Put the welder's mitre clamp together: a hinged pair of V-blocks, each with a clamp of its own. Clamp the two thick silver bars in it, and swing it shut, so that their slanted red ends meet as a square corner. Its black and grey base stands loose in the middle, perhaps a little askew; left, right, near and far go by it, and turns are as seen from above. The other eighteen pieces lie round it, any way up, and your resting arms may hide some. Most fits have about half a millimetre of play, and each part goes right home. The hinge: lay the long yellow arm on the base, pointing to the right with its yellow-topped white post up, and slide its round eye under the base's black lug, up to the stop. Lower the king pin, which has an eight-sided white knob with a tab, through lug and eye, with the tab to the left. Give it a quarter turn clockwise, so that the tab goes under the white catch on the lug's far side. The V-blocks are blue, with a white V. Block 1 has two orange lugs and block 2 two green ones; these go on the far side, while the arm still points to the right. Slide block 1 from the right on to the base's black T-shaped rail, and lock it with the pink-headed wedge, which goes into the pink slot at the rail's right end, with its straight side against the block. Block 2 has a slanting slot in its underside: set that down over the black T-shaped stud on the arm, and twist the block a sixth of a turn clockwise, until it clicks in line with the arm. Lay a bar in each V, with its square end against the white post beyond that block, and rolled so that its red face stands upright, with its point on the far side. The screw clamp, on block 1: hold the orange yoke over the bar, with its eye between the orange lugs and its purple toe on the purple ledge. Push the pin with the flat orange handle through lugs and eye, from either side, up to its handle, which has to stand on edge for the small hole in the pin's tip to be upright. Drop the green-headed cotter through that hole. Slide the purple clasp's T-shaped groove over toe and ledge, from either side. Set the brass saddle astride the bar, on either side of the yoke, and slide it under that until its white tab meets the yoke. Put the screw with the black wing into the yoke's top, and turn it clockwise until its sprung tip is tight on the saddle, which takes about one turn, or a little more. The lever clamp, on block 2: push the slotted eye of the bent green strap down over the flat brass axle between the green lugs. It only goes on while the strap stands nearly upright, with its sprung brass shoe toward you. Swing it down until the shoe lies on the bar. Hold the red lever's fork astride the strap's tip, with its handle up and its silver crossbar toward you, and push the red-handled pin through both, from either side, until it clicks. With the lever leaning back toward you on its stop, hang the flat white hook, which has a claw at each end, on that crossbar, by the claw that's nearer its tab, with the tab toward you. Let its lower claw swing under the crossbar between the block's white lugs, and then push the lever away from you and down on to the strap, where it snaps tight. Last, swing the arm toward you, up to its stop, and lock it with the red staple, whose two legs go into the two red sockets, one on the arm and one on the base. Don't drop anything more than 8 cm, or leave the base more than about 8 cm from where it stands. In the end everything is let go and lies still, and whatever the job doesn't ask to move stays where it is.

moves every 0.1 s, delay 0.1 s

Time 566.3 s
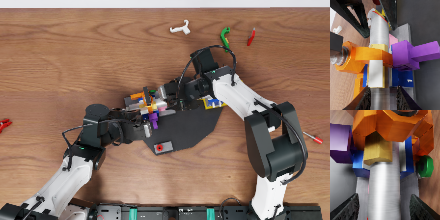C571 R505712331428570496478483596050 L486704318557557559518562423026

L506492507
L506492507
L506492507
L506492507
L506492507
L505493506
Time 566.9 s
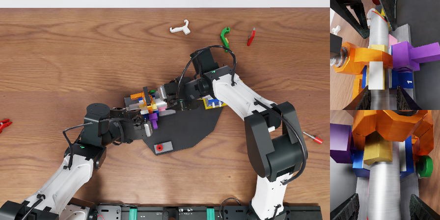C571 R505712331428570496478483596050 L487704319558557559518561423026

L502494505
L501497503
L500497503
L500497503
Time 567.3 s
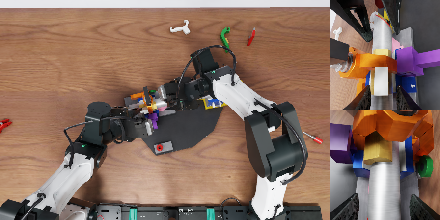C571 R505712331428570496478483596050 L487703320558556559518562423026

L500497503
L500498503
L500498502
L500498502
L500498502
L500498502
L500498502
L500498502
L500498502
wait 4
R500500500500500500460 L500500500501500500474
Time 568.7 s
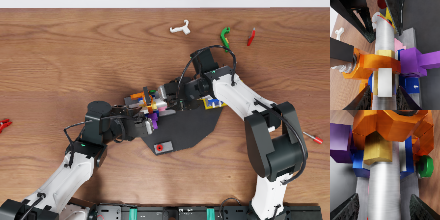C571 R505712331428570496478483596050 L487703320558556559518562424026

R500500500500500500460 L500500500501500500474
R500500500500500500471 L500501499500500501489
R500500500500500500471 L500501499500500501489
R500500500500500500471 L500501499500500500489
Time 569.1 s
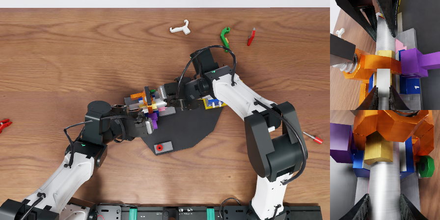C571 R505712331428570496478483596030 L487702320558555560518562424012

L496500498499500500490
L492500497497500500490
L490500496496501500490
L488500495496501500490
L487499496493501499490
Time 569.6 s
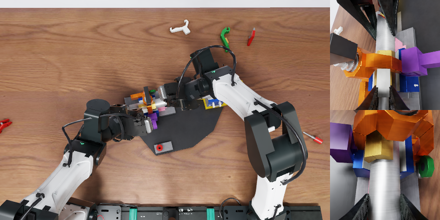C571 R505712331428570496478483596030 L486702320558557558519559422012

L488498497490501498490
R500500500497500500490 L489497498489502497490
R500500499494500499490 L491497499488502496490
R499499501493500499490 L493497500488503496490
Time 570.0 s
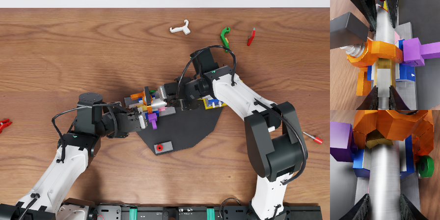C571 R505712331429570495478484596030 L482701320559563550521548415012

R499499501492500499490 L493496500488502496490
R499499501491500499490 L495497502487502495490
R499499501491500499490 L496497503486502495490
R499499501491500499490 L498497504486502494490
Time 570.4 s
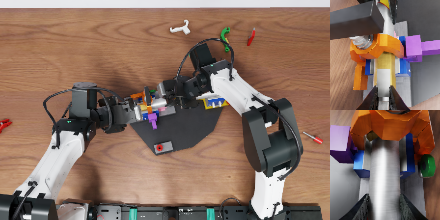C571 R505712331431571488478494597030 L481700321561569539522532408012

R498499500491500499490 L498498503486502494490
R498499500491500499490 L498498503486502494490
R498499501491500499490 L498498503485502494490
R498499501491500499490 L498498504485502493490
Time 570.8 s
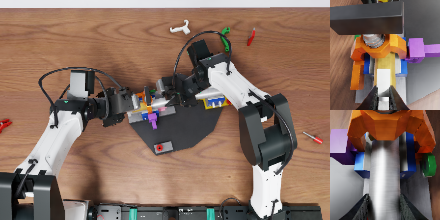C571 R505711331432571481478504597030 L480700323564573526523513404012

R498499501492499499490 L498498504486502493490
R498499501495499500490 L498498502491502494490
R498499501 L499498499497502496490
L499498498500501497490
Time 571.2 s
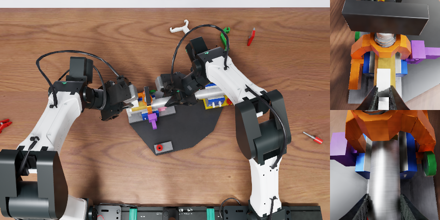C571 R505712330433571477478511597030 L480700325566573516523501403012

L499498497500501497490
L499498497500501497490
L499498497500501497490
R499499501 L499498497500501497490
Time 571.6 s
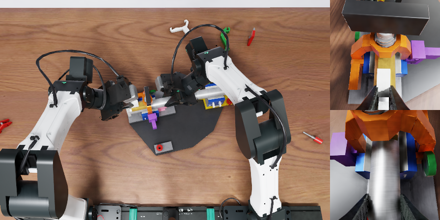C571 R505712330433571476478512597030 L480700325566573516523501403012

L499498497500501497490
L500498497499501497490
L501498497
L502499498
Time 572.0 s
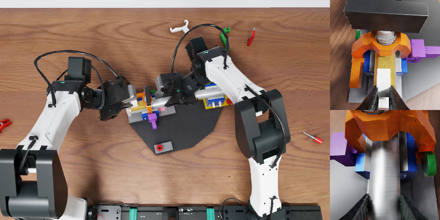C571 R505712330433570476478512597030 L479700324567572516523500403012

L502499499
L501499499
L501499499
L501499499
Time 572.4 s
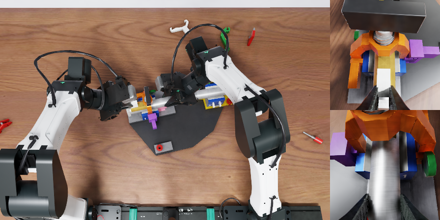C571 R505712330433570476477512597030 L479700324567572516523500403012

L502499499
L502499499
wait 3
L503500500
L505501501
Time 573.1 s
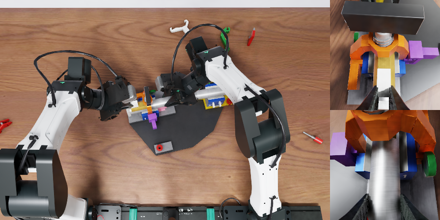C571 R505712330433570476477512597030 L480699324568572516522500403012

L506502502
L508502503501499500490
L508502503
L508503500499499501490
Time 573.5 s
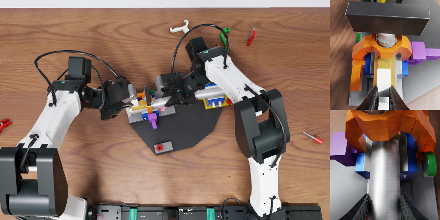C571 R505712331433570476477512597030 L480699326569571517523501403012

L507506498
L507507497498499502490
L507507498498500502490
L508508496497500502490
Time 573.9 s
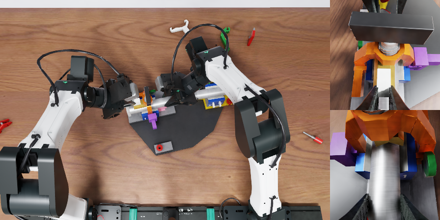C571 R505712331433570476477512597030 L482699326569571517523501403012

L506508496498500502490
L505507497498499502490
L503506497498499502490
L502506497498499503490
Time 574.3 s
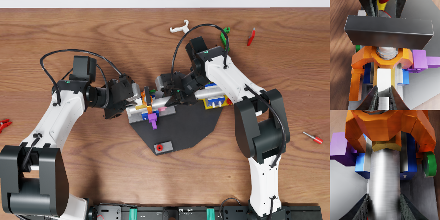C571 R505712331433570476477512597030 L483700326569571517523500403012

L502506497
L502506497
L503506497
L502506497
L501506497
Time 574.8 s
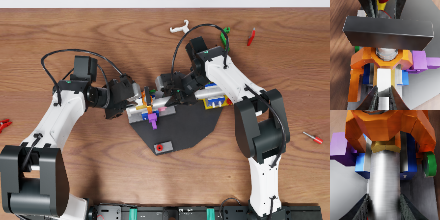C571 R505712331433570476477512597030 L483700326568571516523499403012

L500505498
L500505498
L500505498
L500505498
L500505498
L500505498
L500505498
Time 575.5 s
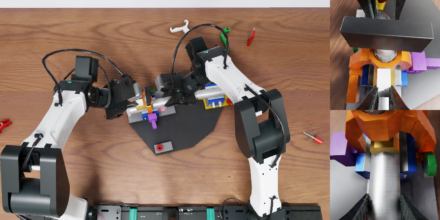C571 R505712331433570476477512597030 L484700326568571516524499403012

L499505498
L498504498
L498504498
R499499500500501500524 L498504498
R499499500500501500524 L498504498
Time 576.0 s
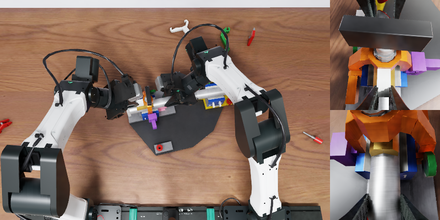C571 R504712330433570475477512597032 L484700326568571516524499403012

R500499499499500500521 L498504498
L498504498
L498504498
R502503501 L498504499
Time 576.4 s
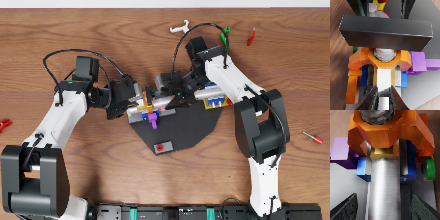C571 R504710330432569475477512597053 L484700326568571516524499403012

R502503501 L498504498
R504496502 L498504498
R507489503 L498504498
R511477507502501499500 L498504499
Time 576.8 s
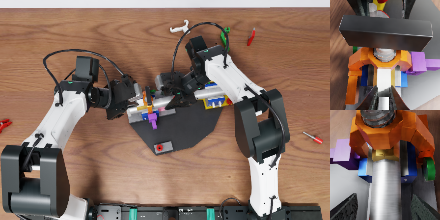C571 R504709330432569473477514596053 L484700326568571516524499403012

R514469510504501500500 L498504499
R519466512505507505500 L498504499
R523463514507512511500 L498504498
R526460508506516515509 L498504498
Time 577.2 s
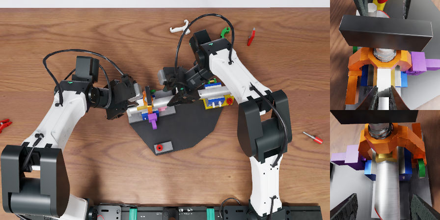C571 R508703333429566478480512597053 L484700326568571516524499403012

R527458500503517517509 L498504498
R527459492500517519517 L498504498
R528462486499516520514 L498504499
R528465481498515520521 L499501498500500501490
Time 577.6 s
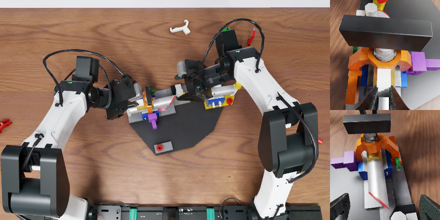C571 R516693335414552496496502600075 L484700326568571516524499403012

R526467478497512518515 L500499498500501500490
R521472478496509515507 L501498498
R517478480497507512506 L501497499
R514483481497506510505 L501498499
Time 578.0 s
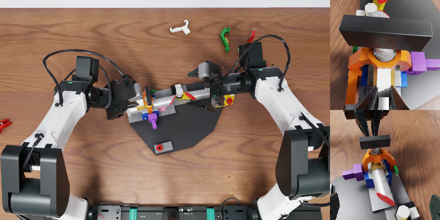C571 R522685330407536506507501600092 L484700326568571516524499403012

R513486483498505508500 L501498499
R512488485498504506500 L501498499
R510491488498503505500 L501498499
R509493489500503504500 L501498499
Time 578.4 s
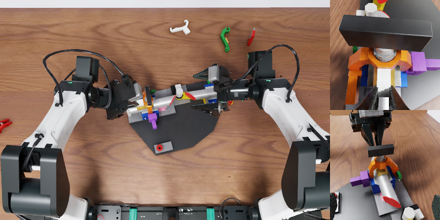C571 R525682327405529508509503600094 L484700326568571516524499403012

R509494488500503503500 L501498499
R510493487500504503500 L501498499
R510492488501504503500 L501497500
R508494490500503502500 L501497500
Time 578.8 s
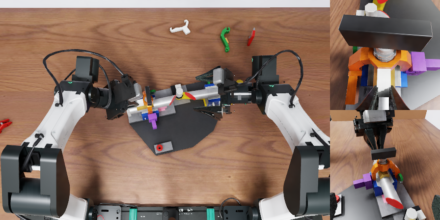C571 R526680325404524510511502599094 L484700326568571516524499403012

R506497492498502501500 L501497500
R505499494 L501497501
R505499494 L501497501
R505499495 L501497500
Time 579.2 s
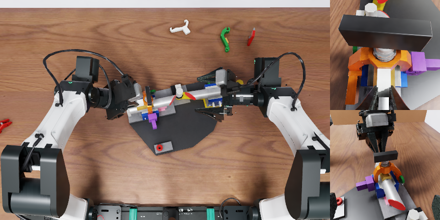C571 R526679324403523509510503599094 L484700326568571516524499403012

R505500496500503499500 L501497501
R505500496500503499500 L501497500
R505500495500503499500 L501497501
R505500495500503499500 L501497500
R505499495 L501497501
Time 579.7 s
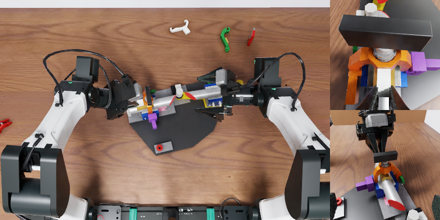C571 R526680324403523510511503599094 L484700326568571516524499403012

R505499495 L501497500
R505499495 L501497500
R505499495 L501497500
R505499495 L501497501
R505499495 L501497501
R505499495 L501497501
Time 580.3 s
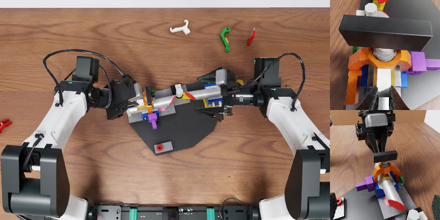C571 R527680324403522510511504599094 L484700326568571516524499403012

R504499497 L500497500
R503501498 L500497501
R502502499 L501497501
R502502499 L501497501
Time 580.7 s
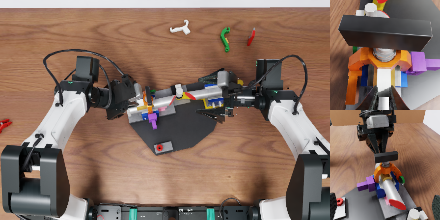C571 R527679323403522511512503599094 L484700326568571516523499403012

R502502499 L500498501
R502502499 L500497500
R502502499 L500497501
R502501500 L501497500
R502501500 L500497501
R502501500 L500497501
R502502500 L500497501
R502502500 L501497501
R502502500 L500498501
R502502500 L500500501
R502502500 L500500501501500500540
R501502500 L500500501501500500540
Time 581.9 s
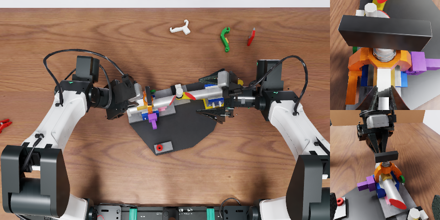C571 R527679323403522511512503599094 L484700325568572515523499403025

L500499500500500500540
L499499501500500499522
L500498501501500499513
L500497502
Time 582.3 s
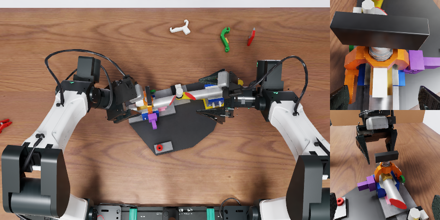C571 R527679323403522511512503599094 L484701325567573515523499403071

L500497502
L500497503
L500497503
L494491501
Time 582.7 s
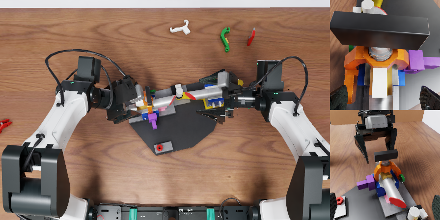C571 R527679323404523512513503599094 L484701325567573515523499403071

L489486500
L485475503500497498500
L483465510500495499500
L488459516498491501500
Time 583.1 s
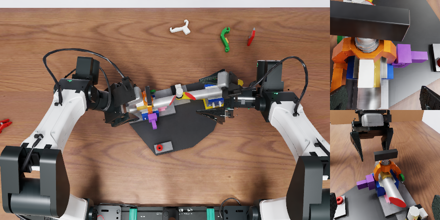C571 R527679323404523512513503599094 L482698321566575509523491403071

L495461518495489502500
L499466516490485504500
L501471514487482505500
L504479512484480506500
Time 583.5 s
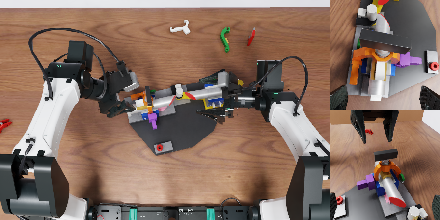C571 R527679323404523512513503599094 L481685325561579509533485407071

L504486511482479507500
L503491510482477508500
L503492510483476509500
L503494509484475509500
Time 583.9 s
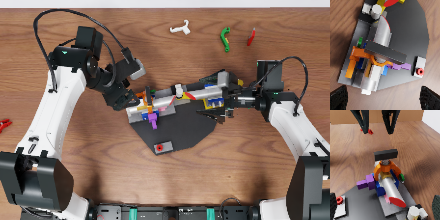C571 R527679323404523512513503599094 L484680325552586504550474418071

L502497510485475509500
L502500510486475510500
L502502510486474510500
L503504510488473511500
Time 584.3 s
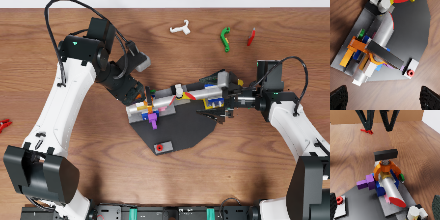C571 R527679323404523512513503599094 L486679326541591501569470434071

L502506510489473511500
L502507509489472512500
L502508509490472512500
L502509510492472512500
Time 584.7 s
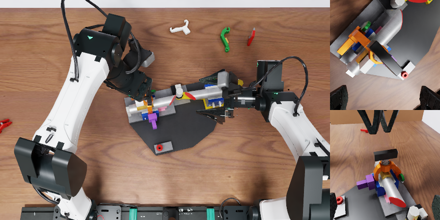C571 R527679323404523512513503599094 L488680326530595498585473454071

L502510510493471512500
L501511509494471513500
L501511509495471513500
L499509509497477510500
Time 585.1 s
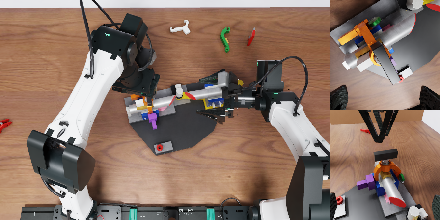C571 R527679323404523512513503599094 L490682326518598497596482477071

L499508509499478509500
L499507508500478510500
L500507507500479510500
L500507507500480509500
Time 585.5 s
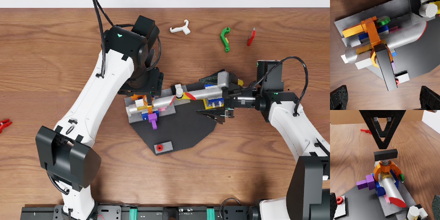C571 R527679323404523512513503599094 L492683326509600498599491494071

L499507508500482508500
L498506508501483507500
L498506508501486506500
L498505507501487505500
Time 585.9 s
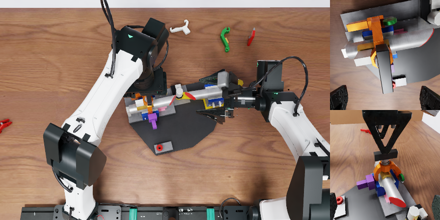C571 R527679323404523512513503599094 L492684326503600499600497506071

L498504507501490504500
L498504507501493502500
L497504508501495502500
L497504508501496501500
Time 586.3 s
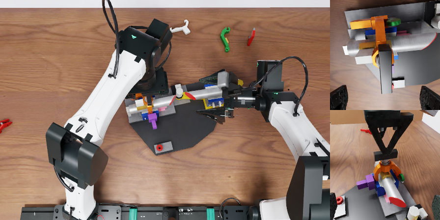C571 R527679323404523512513503599094 L492684326501600499599500511071

L498504508501496501500
L498504507501496501500
L498504507501496501500
L498504507501496501500
